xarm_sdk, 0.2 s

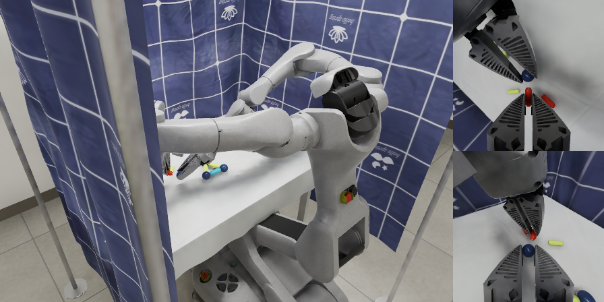R 444 220 73, 39 55 -74, 82 -58 0, 32. L 489 259 77, 25 -22 -94, -52 79 -32, 16. Camera -465 763 889, 63 -53 -56, -65 -76 0
right.set_servo_cartesian([443.6, 220.1, 72.8, 179.9, -42.6, 55.0])
right.set_gripper_position(227)
left.set_servo_cartesian([489.5, 259.0, 77.2, -161.1, 4.9, -145.3])
left.set_gripper_position(112)

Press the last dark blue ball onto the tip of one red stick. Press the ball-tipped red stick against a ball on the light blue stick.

right.set_servo_cartesian([442.5, 221.0, 73.6, 180.1, -42.5, 55.0])
right.set_gripper_position(149)
left.set_servo_cartesian([491.6, 260.0, 79.5, -161.2, 5.4, -145.7])
left.set_gripper_position(1)
